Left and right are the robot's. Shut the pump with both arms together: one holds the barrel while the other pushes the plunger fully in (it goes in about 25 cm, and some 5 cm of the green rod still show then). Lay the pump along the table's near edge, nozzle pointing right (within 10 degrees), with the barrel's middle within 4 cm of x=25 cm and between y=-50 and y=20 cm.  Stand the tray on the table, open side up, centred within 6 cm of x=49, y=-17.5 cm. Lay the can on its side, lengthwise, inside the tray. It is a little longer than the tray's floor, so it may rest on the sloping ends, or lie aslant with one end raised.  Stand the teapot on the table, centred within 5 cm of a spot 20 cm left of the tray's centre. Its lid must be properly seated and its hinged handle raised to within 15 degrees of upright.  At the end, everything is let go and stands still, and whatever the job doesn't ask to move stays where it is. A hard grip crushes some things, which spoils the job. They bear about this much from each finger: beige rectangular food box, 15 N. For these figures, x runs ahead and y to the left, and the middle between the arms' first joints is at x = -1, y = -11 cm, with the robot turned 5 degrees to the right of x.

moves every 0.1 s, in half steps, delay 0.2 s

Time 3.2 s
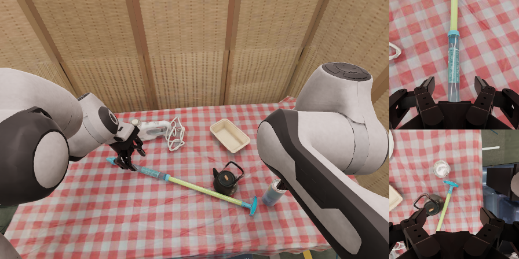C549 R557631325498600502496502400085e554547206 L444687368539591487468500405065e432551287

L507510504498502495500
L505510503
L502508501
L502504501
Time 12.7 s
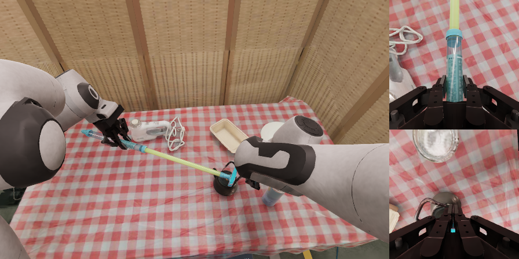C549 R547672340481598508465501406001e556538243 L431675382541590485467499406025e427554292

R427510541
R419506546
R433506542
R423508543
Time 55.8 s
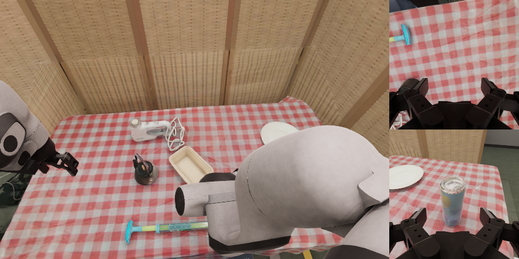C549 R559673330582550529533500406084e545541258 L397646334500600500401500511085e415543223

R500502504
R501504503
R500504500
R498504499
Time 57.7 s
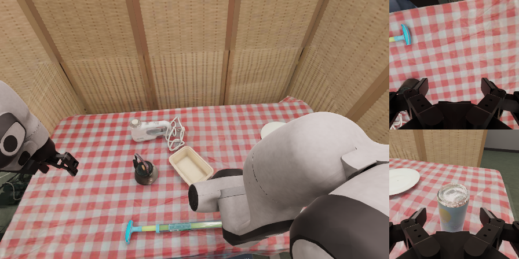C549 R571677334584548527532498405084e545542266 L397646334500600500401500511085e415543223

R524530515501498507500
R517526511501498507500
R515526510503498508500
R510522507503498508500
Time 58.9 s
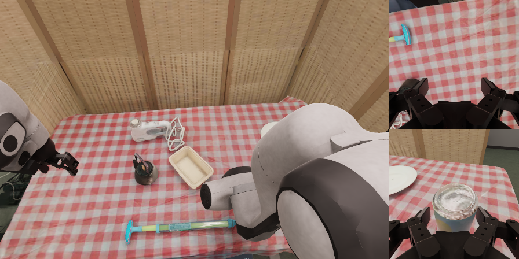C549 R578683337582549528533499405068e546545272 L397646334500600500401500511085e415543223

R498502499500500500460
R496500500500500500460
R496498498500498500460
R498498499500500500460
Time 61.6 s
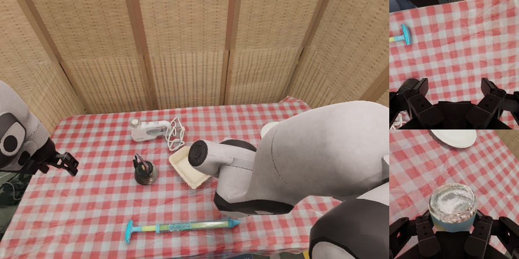C549 R547677349555581523577463447049e548541262 L397646334500600500401500511085e415543223

R423498543458460512490
R423498543456460511490
R424498541456462511490
R426496542454462510490
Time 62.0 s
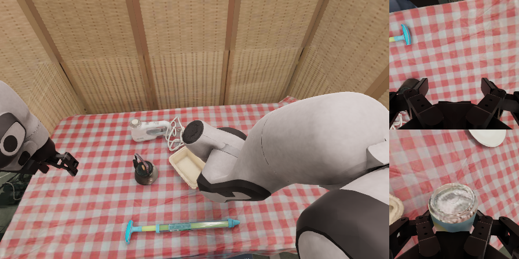C549 R537676354545588515587460471049e546542266 L397646334500600500401500511085e415543223

R427494541454462510490
R427494541454462510490
R427494541454462510490
R427494541454462510490
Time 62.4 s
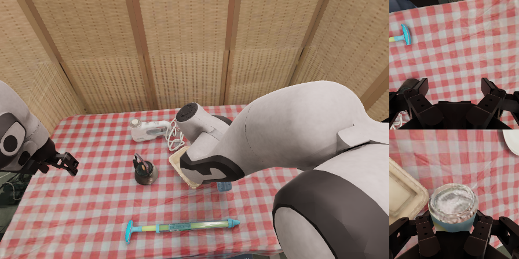C549 R526676359538593504593463496049e543545272 L397646334500600500401500511085e415543223

R426494542453462512490
R428494543453462512490
R427494545451462512490
R427494545451462512490
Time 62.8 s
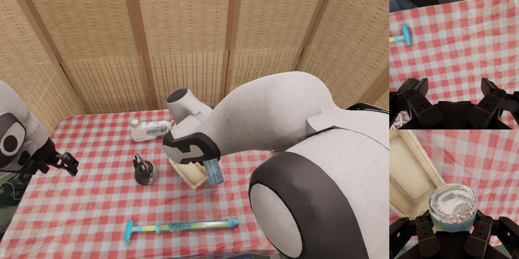C549 R515676363533594491593469521049e539549280 L397646334500600500401500511085e415543223

R428496543453466512490
R445496536465474511490
R450496530468478510490
R457494525470480509490
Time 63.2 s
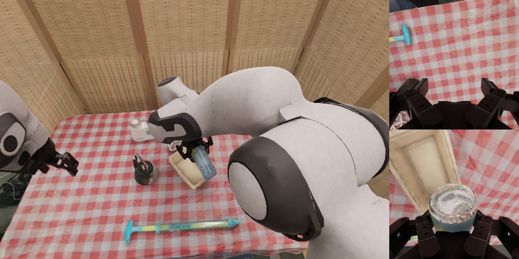C549 R505676368532592478588480543049e536557290 L397646334500600500401500511085e415543223

R461488522471482507490
R465488520476484508490
R471488516480486508490
R475488514481488506490
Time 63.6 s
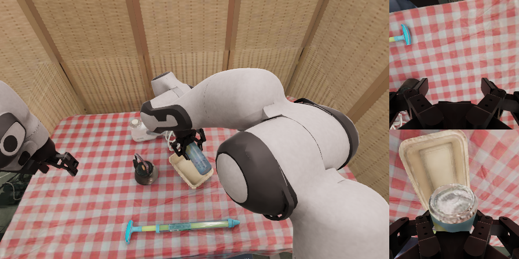C549 R500676371532590470584488553049e533563297 L397646334500600500401500511085e415543223

R477486510481490506490
R475484509481490506490
R475486509483490507490
R476486508484490505490
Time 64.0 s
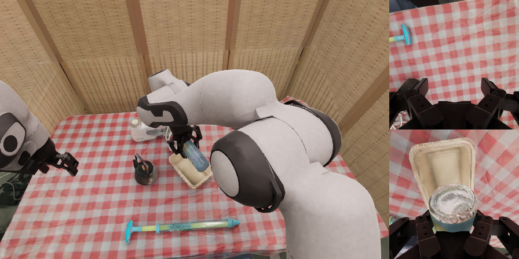C549 R497677372532588466581493558049e532568301 L397646334500600500401500511085e415543223

R481486506486492504490
R487486502489496503490
R490486502492498503490
R492486498495498502490
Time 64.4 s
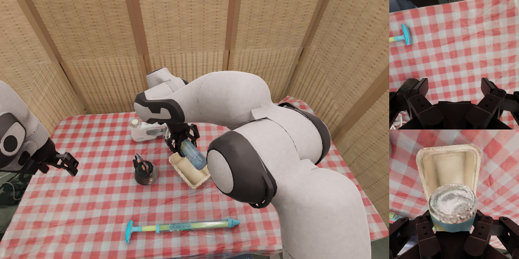C549 R495677374532587463579497561049e531571303 L397646334500600500401500511085e415543223

R493484496495498502490
R493484496495498502490
R495486497495498502490
R496490500
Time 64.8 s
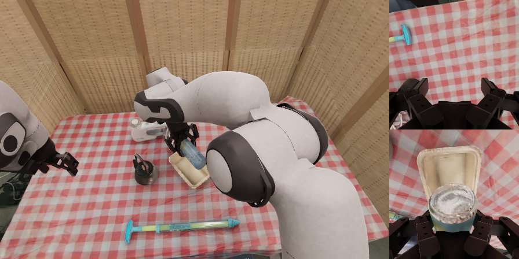C549 R494676374531587462579498561049e530572304 L397646334500600500401500511085e415543223

R496496500
hold
hold
R503504499
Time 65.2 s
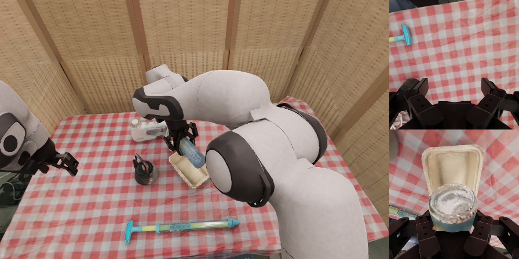C549 R493674374531587461579501562049e530572304 L397646334500600500401500511085e415543223

R504502500
R504500502
hold
hold
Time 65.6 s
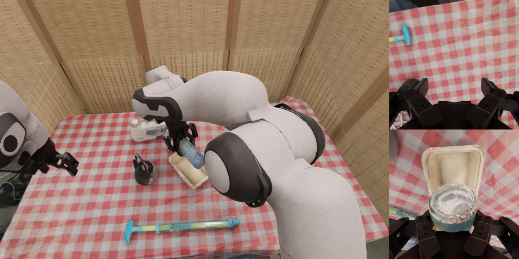C549 R493675374531586460578500562049e530573304 L397646334500600500401500511085e415543223

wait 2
R500514500
R500530500
R497552501
R496568503
R497580505
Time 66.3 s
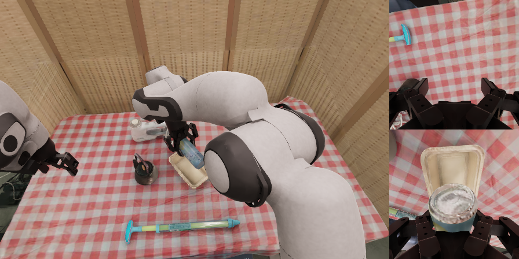C549 R494676374531586460579500562049e529574305 L397646334500600500401500511085e415543223

R496582507
R498576508
R498570508
R499558511
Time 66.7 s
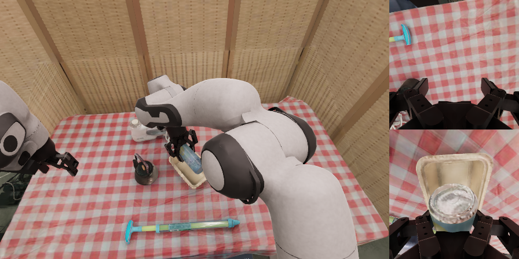C549 R493686373531586459578502562049e529578307 L397646334500600500401500511085e415543223

R499550511505502498490
R499540511505502498490
R498534512505502498490
R498530512508500497490
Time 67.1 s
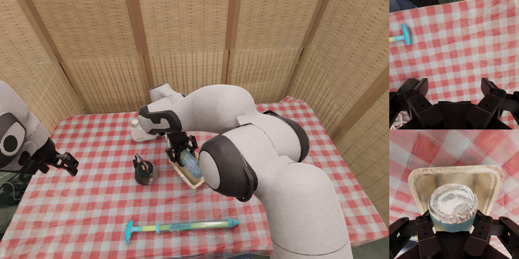C549 R493694373530586458579503562049e528582309 L397646334500600500401500511085e415543223

R498528512508500497490
R499520511508500497490
R502514510506500497490
R502510510506500497490
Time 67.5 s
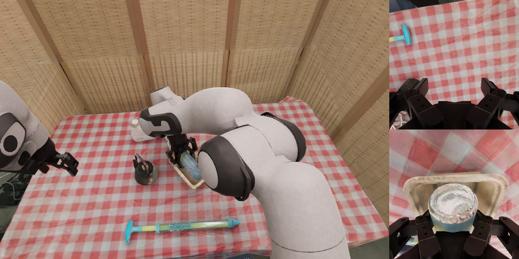C549 R493698373530586458579503562049e527583310 L397646334500600500401500511085e415543223

R501508512506500497490
R502508510506500497514
R502510510506500497510
R500510509506502497510
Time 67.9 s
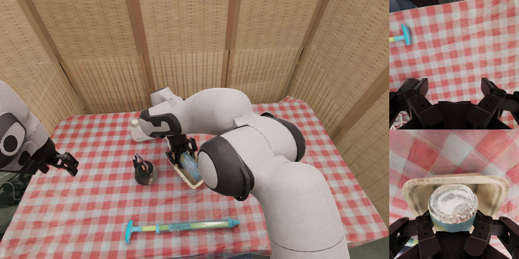C549 R493698373530586458579503562049e527584310 L397646334500600500401500511085e415543223

R499508506505502498505
R499510502
R499510502
R499510502
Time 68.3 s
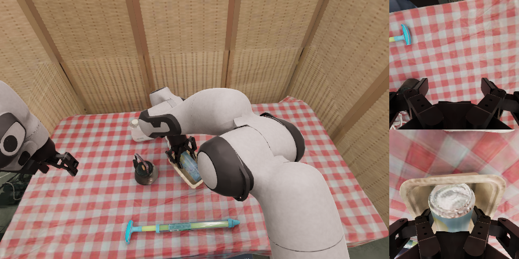C549 R493698374531586460579500562058e527584310 L397646334500600500401500511085e415543223

R499510502
R499510502
R499510502
R499510502
R498492504
R497474505
R495450509502500501522
R494426508502500501522
R492388507499500502522
R494356503496500500521
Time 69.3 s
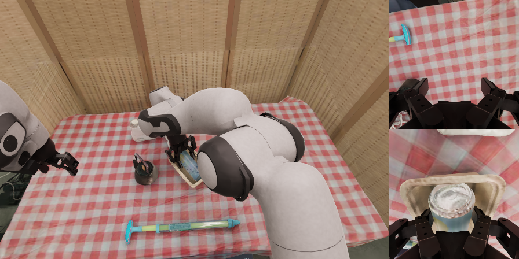C549 R492697375531587461579499561058e527583310 L397646334500600500401500511085e415543223

R497334496494500499516
R499330493
R501360485493500501500
R504392480492498503500
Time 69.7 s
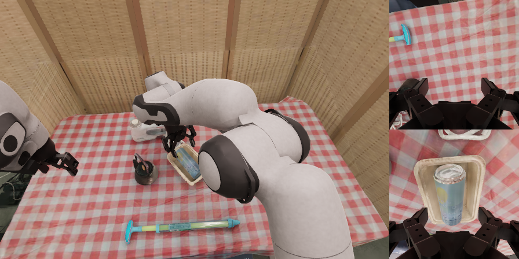C549 R491684379531587463579498561080e527580308 L397646334500600500401500511085e415543223

R503436477490498502500
R504466475489498503500
R504484475487498502500
R504488475487498502500
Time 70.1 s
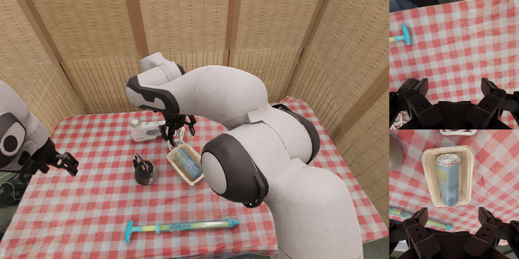C549 R491666380532588465579496561080e528574305 L397646334500600500401500511085e415543223

R504488475489498503500
R503488477489498503500
R501490480491498504500
R500490487494498503500
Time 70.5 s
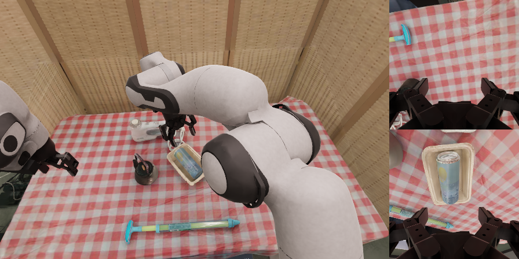C549 R491665379532587463579497561080e528574305 L397646334500600500401500511085e415543223

R502490492
R502492496
R501494498
R501496498
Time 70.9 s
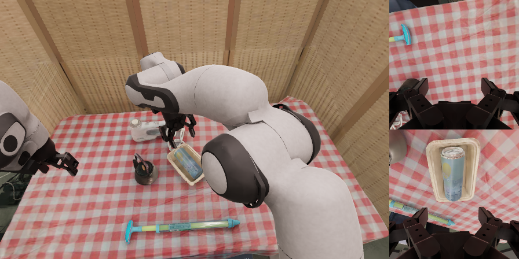C549 R491665377531586461579500562080e528574304 L397646334500600500401500511085e415543223

hold
hold
R501504498
R501504498
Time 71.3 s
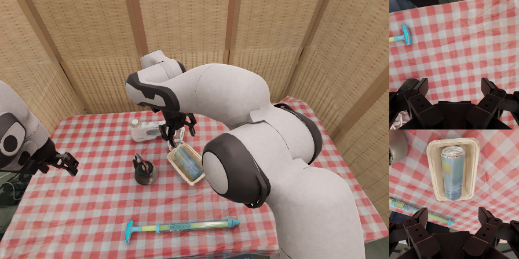C549 R491664377531587461579500562080e529573304 L397646334500600500401500511085e415543223

R501504498
hold
hold
hold
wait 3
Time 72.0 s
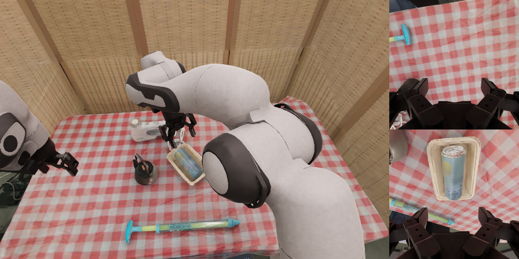C549 R491664377531586460579500562080e529573304 L397646334500600500401500511085e415543223

hold
hold
hold
hold
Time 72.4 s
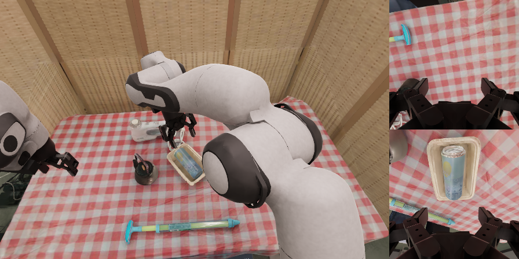C549 R491664377531586460579500562080e529573304 L397646334500600500401500511085e415543223

hold
hold
hold
hold
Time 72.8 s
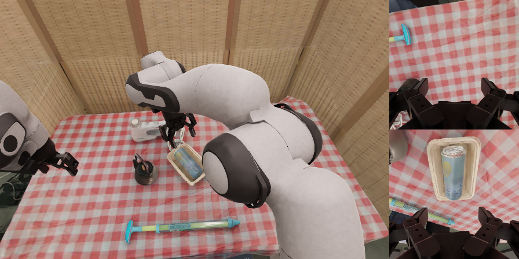C549 R491664377531586460579500562080e529573304 L397646334500600500401500511085e415543223

done
